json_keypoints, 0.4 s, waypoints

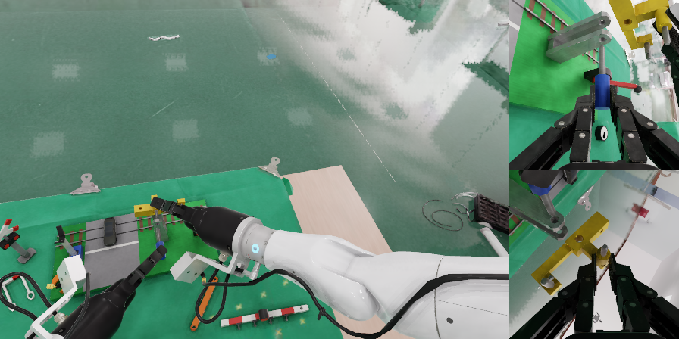R 605 12 180, 67 63 -40, -3 56 83, 14. L 527 27 109, 73 -55 -41, 5 -55 83, 16. Camera 231 -48 742, 59 -23 -77, -24 -97 9
{"right": {"points": [524.5, -63.5, 227.7, 605.3, 2.2, 165.7, 604.3, 21.1, 193.6]}, "left": {"points": [439.0, 92.4, 157.6, 527.8, 17.0, 123.8, 526.1, 36.6, 94.2]}}

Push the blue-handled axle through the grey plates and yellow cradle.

{"right": {"points": [522.9, -63.2, 222.8, 603.5, 6.4, 166.6, 602.9, 17.6, 183.1]}, "left": {"points": [439.3, 91.8, 158.7, 527.6, 20.3, 118.9, 526.7, 31.4, 102.2]}}
